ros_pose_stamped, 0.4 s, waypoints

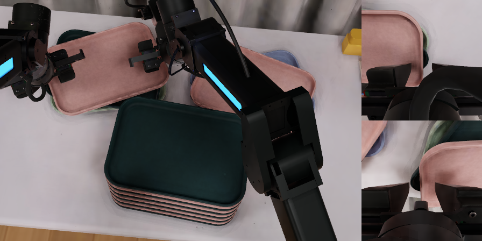R 569 20 50, 46 28 -85, -38 92 10, 39. L 502 244 48, 35 5 -94, -38 92 -9, 39. Camera 0 1 898, 44 -2 -90, 1 -100 3
right_pose: {position: {x: 0.5692, y: 0.0204, z: 0.0498}, orientation: {x: -0.173, y: 0.945, z: 0.099, w: 0.259}}
right_gripper: {position: 0.0392}
left_pose: {position: {x: 0.5023, y: 0.2439, z: 0.0484}, orientation: {x: -0.199, y: 0.964, z: -0.012, w: 0.177}}
left_gripper: {position: 0.0392}

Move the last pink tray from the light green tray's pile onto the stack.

right_pose: {position: {x: 0.5684, y: 0.0205, z: 0.0460}, orientation: {x: -0.175, y: 0.945, z: 0.099, w: 0.258}}
right_gripper: {position: 0.0400}
left_pose: {position: {x: 0.5028, y: 0.2439, z: 0.0463}, orientation: {x: -0.200, y: 0.963, z: -0.013, w: 0.179}}
left_gripper: {position: 0.0397}
